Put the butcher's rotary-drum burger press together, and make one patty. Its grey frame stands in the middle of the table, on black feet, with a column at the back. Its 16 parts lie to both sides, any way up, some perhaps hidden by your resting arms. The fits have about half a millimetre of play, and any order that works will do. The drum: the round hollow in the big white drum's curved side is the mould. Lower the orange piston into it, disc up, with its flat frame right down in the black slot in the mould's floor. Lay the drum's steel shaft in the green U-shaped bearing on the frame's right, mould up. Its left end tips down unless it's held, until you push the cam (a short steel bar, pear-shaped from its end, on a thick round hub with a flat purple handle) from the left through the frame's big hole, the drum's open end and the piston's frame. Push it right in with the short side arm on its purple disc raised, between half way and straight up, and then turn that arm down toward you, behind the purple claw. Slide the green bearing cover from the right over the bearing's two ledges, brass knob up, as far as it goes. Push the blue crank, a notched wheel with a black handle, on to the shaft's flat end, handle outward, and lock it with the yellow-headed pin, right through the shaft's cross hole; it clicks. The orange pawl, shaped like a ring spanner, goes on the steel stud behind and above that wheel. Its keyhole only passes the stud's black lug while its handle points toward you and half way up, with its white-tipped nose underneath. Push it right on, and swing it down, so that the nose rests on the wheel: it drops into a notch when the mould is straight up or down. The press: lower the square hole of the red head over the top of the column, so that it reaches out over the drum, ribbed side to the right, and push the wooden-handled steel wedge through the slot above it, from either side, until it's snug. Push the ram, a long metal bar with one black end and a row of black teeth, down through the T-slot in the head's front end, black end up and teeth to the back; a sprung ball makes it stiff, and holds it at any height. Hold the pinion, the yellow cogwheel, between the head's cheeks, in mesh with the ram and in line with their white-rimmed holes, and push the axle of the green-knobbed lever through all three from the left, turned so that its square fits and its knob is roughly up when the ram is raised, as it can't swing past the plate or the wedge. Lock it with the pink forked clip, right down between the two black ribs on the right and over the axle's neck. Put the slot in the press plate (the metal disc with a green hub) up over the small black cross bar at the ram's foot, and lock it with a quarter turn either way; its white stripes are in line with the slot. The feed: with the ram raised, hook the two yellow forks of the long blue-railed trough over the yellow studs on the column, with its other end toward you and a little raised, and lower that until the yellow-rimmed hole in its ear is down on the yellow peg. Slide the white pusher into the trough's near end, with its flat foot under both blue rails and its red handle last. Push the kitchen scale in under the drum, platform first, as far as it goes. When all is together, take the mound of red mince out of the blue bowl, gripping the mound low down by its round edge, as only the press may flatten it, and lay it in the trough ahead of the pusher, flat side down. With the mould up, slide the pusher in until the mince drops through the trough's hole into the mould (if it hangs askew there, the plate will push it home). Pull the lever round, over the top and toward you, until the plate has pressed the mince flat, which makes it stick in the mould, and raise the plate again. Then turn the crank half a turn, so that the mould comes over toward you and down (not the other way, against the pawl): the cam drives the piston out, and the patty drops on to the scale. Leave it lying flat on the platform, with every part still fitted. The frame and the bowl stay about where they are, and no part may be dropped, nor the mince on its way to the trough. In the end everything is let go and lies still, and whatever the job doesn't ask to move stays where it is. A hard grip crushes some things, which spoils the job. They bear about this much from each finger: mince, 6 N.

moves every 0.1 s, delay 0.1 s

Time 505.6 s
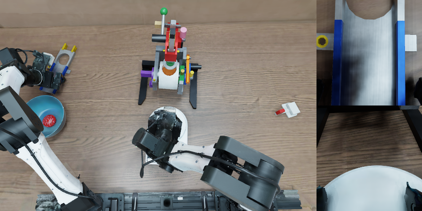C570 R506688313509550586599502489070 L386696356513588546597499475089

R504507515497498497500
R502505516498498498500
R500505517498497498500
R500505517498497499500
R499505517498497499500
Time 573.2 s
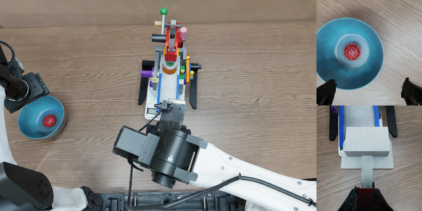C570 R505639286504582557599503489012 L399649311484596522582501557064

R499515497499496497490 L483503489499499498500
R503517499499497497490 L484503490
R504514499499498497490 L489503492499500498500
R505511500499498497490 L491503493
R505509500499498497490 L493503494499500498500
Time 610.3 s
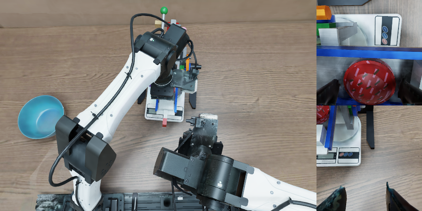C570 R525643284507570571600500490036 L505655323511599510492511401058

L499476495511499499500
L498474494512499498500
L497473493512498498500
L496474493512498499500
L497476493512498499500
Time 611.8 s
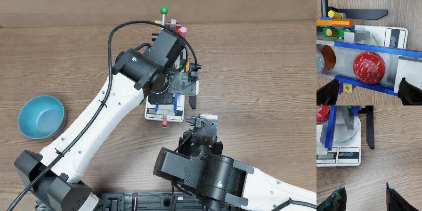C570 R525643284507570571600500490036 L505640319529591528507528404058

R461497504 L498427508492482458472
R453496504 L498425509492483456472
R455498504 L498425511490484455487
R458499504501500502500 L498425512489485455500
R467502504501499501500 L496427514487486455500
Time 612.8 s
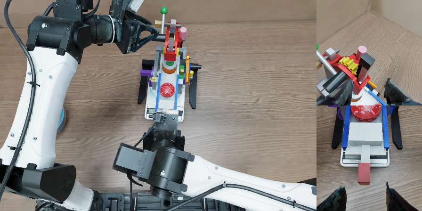C570 R503646290504570571600503492036 L494603345586537534548459422031

R502520515499500496500 L495497537466497469500
R501520513499500496500 L495505540465497472500
R500516507499500496500 L499516538467499477500
R500513503498499496500 L502523536469499480500
R500511500498499496500 L507522527475500485500
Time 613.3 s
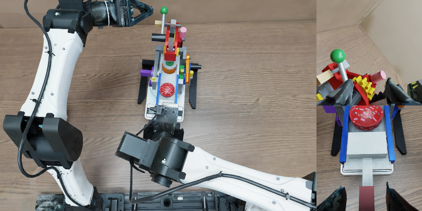C570 R503649294505570572600502490036 L493612362593522529535425444031

R500509501498499497500 L509519520478501488500
R500509500499499497500 L509511513485502492500
R500509500499500497500 L508505510491502494500
R500508500 L505496505496501496500
R500505500 L504491501499501497500
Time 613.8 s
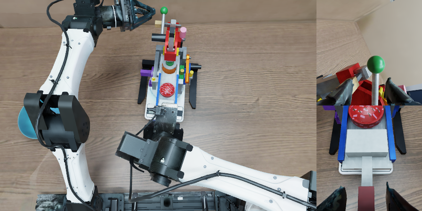C570 R503651294507570571600500491036 L494622369595518525527412461031

L504488499
L503490499
L503491499
L503490499
L503491499
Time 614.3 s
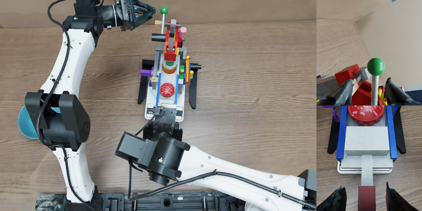C570 R503651294507570571600500491036 L495621369595517525526412461031

L503494499
L502498499
L502498500
hold
hold
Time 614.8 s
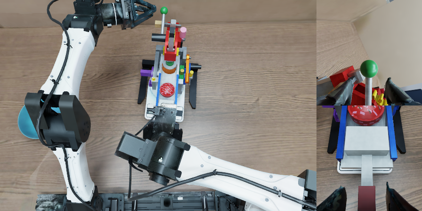C570 R503651294507570571600500491036 L495619369596516524525412460031

L500502500
L500502500
L500503500
L500502500
L500502500
L500502500
L500502500
R500500500500500500495 L500502500
R500500500500500500495 L500502500
R500500500500500500492 L500502500
R500500500500500500492 L500502500
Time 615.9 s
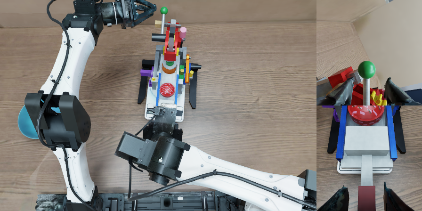C570 R503651294507570571600500491029 L495619369596516524525412460031

R500500500500500500492 L500502500
R500500500500500500492 L500502500
R500500500500500500492 L500502500
R500500500500500500492 L499502500
R500500500500500500493 L500502500
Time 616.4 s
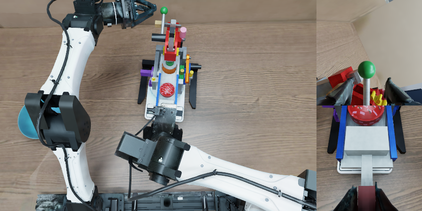C570 R503651294507570571600500491013 L495619369596516524525412460031

R500500500500500500494 L499502500
R500500500500500500495 L499502500
R500500500500500500495
R500500500500500500495
R501501507499498498506
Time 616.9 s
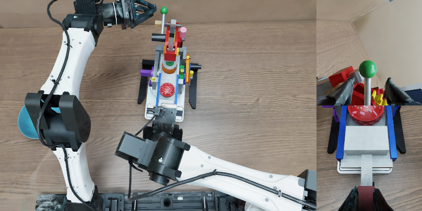C570 R503651294507570571600500491012 L495619369596516524525412460031

R502501514498496496500
R503502526498496495500
R503502533498495495500
R503502543498495496500
R503502551498496496500
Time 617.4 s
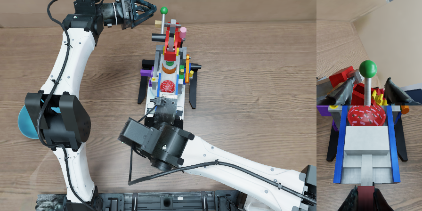C570 R504651306506570571600501491012 L495620369596516524525412460031

R504500555498498497500
R505499555499500499500
R504499538
R502499522500500499500
R499499507500499499500
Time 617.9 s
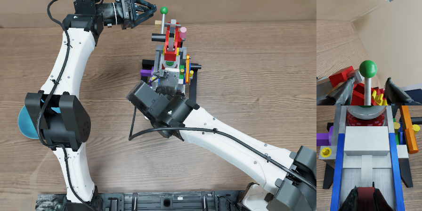C570 R506651320507570571599501490012 L495620369596516524525412460031

R498499501
R498499501
R498499501
R498499502
R498499502
R498499502
R498499501
R498499502
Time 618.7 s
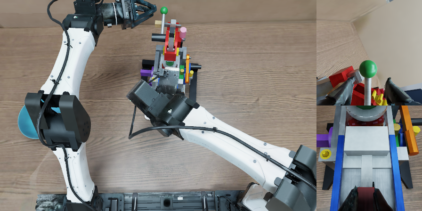C570 R505651320507570571600500490012 L495620369596516524525412460031

R498499501
R498499501
R498499501
R499499501
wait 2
L505501501
L509501503
L512502504
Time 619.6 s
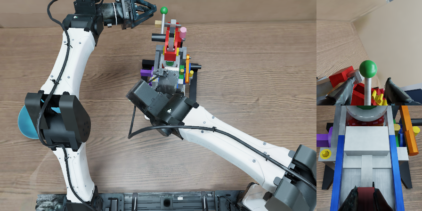C570 R505651320507570571600500490012 L496620369596516524525412460031

L515503505
L515503506
L514501506
L510499506
L509497506503499501500
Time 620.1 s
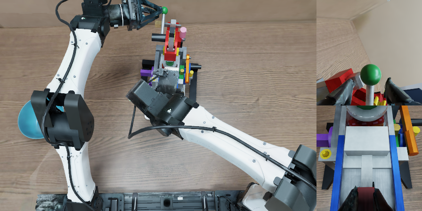C570 R505651320507570571600500490012 L500622369596517523525411462031

L509496506503499501500
L509494506504499501500
L511494506504499501500
L512494506504499500500
L511494505503499500500
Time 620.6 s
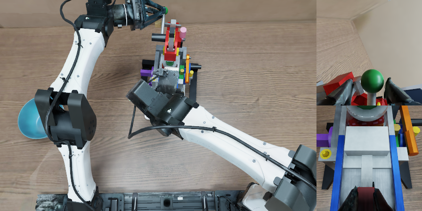C570 R505651320507570571600500490012 L503623370596517523525411461031

L507494505503499500500
L505493504503499500500
L504493504503499500500
L504493505503499500500
L504493504503499500500
L504493504504499500500
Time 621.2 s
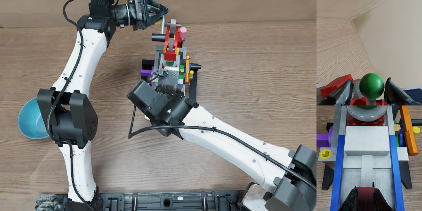C570 R505651320507570571600500490012 L504622371596517523525411461031

L503494503503500500500
L502495502
L500497501
hold
hold
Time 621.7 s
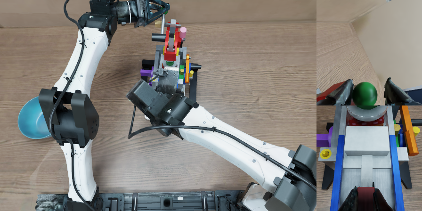C570 R505651320507570571600500490012 L505621372596516524525412459031

hold
L500501500500500500494
L500500500500500500494
L500500500500500500489
L500500500500500500489
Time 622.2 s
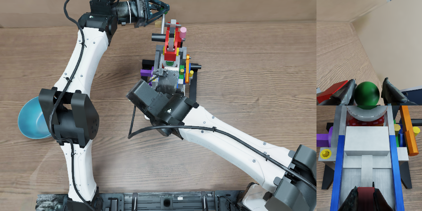C570 R505651320507570571600500491012 L505621372596516524525412459023

L500500500500500500489
L500500500500500500494
L500500500500500500494
L499494496514502504494
L499487492528504508504
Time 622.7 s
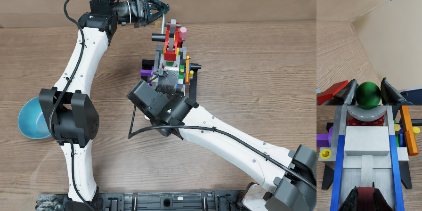C570 R505651320507570571600500491012 L505621372596517524526413458022

L499481487536506509500
L498476482538507509500
L497473477537507509500
L497469472536507509500
L497469469531507507500
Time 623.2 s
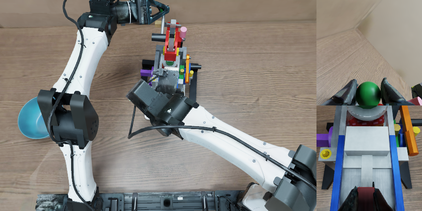C570 R505651320507570571600500491012 L505617370595518526532441426022

L497473469525507505500
L498482476516505503500
L498489482510504502500
L499492486506504501500
L499492486504503501500
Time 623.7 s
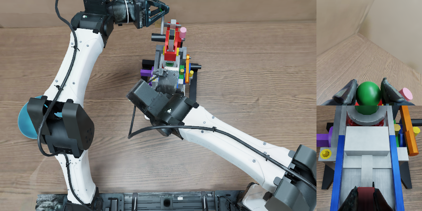C570 R505651320507570571600500491012 L504613366595518527532454417022

L499492486503503500500
L499492487503503500500
L499494488502503500500
L499496492
L499497494
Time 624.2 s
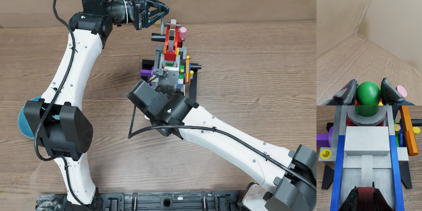C570 R505651320507570571600500491012 L504611363595518525530457415022

L499500498
hold
hold
hold
L498498494512502503500
L496496488524503506500
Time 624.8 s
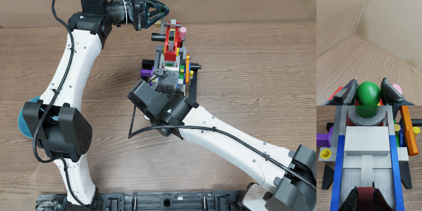C570 R505651320507570571600499491012 L504611362595517525530459414022

L497496483531505508500
L500498482532505509500
L500500483532505509500
L499501484532505509500
L499503486533504509500
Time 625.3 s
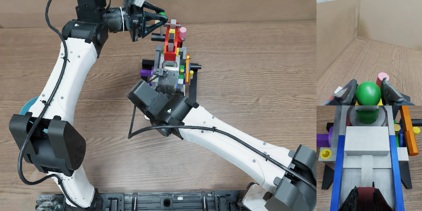C570 R505651320507570571600499491012 L503609353596518524524498403022

L499504486534504509500
L499506485534504509500
L499507486534504509500
L499508486533504509500
L500509487533504509500
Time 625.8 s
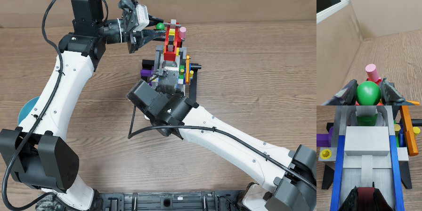C570 R505651320507570571600499491012 L502610345595517524517534408022

L500509489528503508500
L501509490523503506500
L502507494514502504500
L502506495507502502500
L503506496502502501500
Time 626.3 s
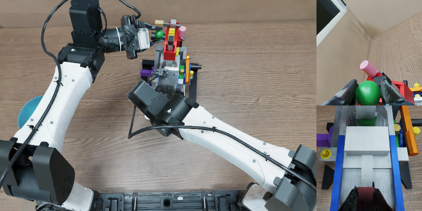C570 R505651320507570571600499491012 L501612343595517528513560421022

L503506496
L503506496
L503506496
L503506496
L503506496
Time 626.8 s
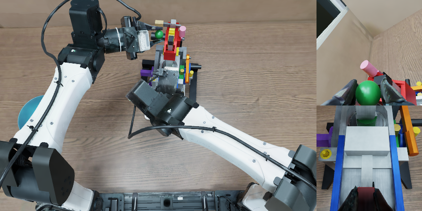C570 R505651320507570571600499491012 L501612343594517528512562422022

L503506496498502500500
L503506496498502500500
L503506496498502500500
L503506496497502500500
L503506496497502500500
L501507495502503501500
L500508494506503502500
L500509492506503502500
L500510491505503502500
L501510492501504501500
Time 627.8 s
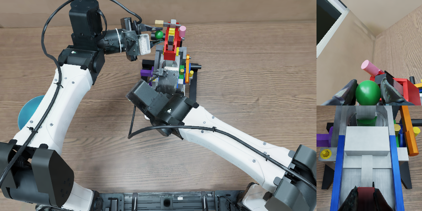C570 R505651320507570571600499491012 L501612342594517530511569428022

L502509492499504500500
L502509491497504500500
L502509491496504500500
L501509492496504499500
L501509492495504499500
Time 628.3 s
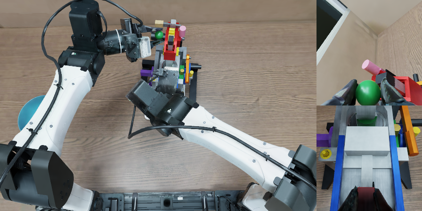C570 R505651320507570571600499491012 L501612342594517531510572431022

L502509492495504499500
L502509492494504499500
L502509492494504499500
L502509492494504499500
L502509492494504499500
L502509492494504499500
L501509492494504499500
L500503497490502497500
L499498503485500495500
L500497503480500494500
L501497503477501493500
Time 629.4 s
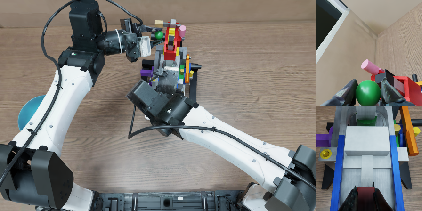C570 R505651320507570571600499491012 L501612342594517531511567427022

L501497505476501492500
L501497506475501492500
L501496509474500492500
L502494512475499492500
L502493516477498492500
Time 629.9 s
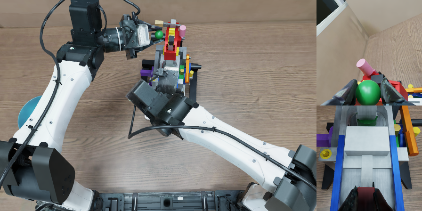C570 R505651320507570571600499491012 L501612343595519525515543411022

L502492519478497492500
L502492521478495493500
L501493521478495494500
L501494519483495495500
L500495520486494496500
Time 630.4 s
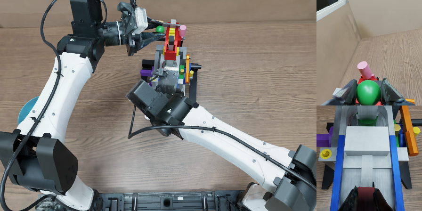C570 R505651320507570571600499491012 L502610345596518522518521404022

L500495521486494496500
L500495523487494497500
L500496524488494497500
L500496525490493498500
L499497524492493498500
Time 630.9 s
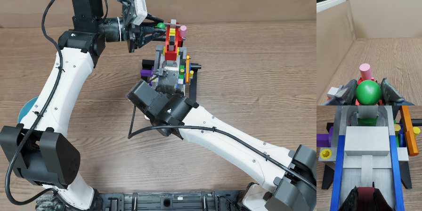C570 R505651320507570571600499491012 L502610348597517520519507402022

L499497522495493499500
L498497520497494500500
L498498520499494500500
L498498519499494500500
L498498518499494500500
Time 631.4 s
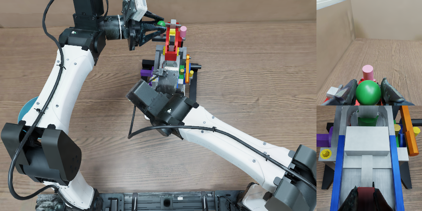C570 R505651320507570571600499491012 L502609349597517520520504402022

L498499516499494501500
L498499512500495501500
L497500510501495501500
L497500507501496501500
L497501506501496502500
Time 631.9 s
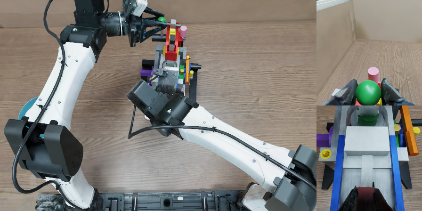C570 R505651320507570571600499491012 L503609351596516521521502402022

L497501506501497502500
L497501505501497501500
L497501505502497501500
L497501504502497501500
L497501503
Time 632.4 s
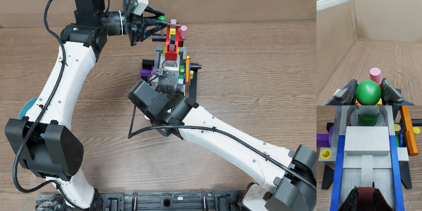C570 R505651320507570571600499491012 L503609352596517522522502403022

L497502502
L497502502
L497502500
L498502499
L498502499
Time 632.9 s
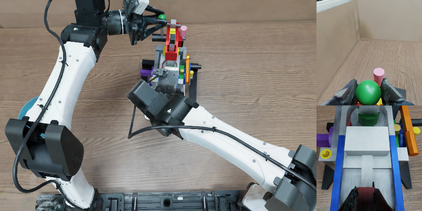C570 R505651320507570571600499491012 L503609353595517525524504403022

L498502498
L498502498
L498501498
L498501498
L498501498
L499501498
L499501498
L500501506484498496500
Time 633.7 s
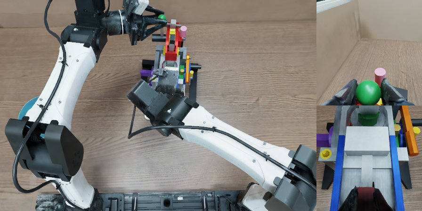C570 R505651320507570571600499491012 L503609353595517525524504403022

L503501514469496492500
L504502522460495489500
L505504529459494488500
L506508529459494488500
L507511528459494488500
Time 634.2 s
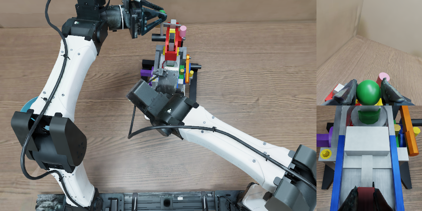C570 R505651320507570571600499491012 L503610360595517524529461413022

L507515527458494488500
L508519526458494488500
L508522524460495489500
L509524523463496490500
L509524519470497492500
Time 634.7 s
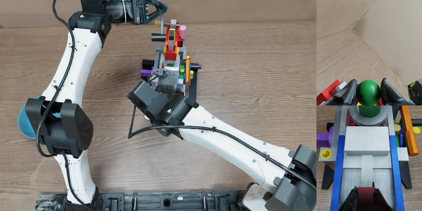C570 R505651320507570571600499491012 L503614367595517525529427438022

L509522515477498493500
L508517510484500495500
L508515508489501497500
L508514506493502498500
L508513505495502498500
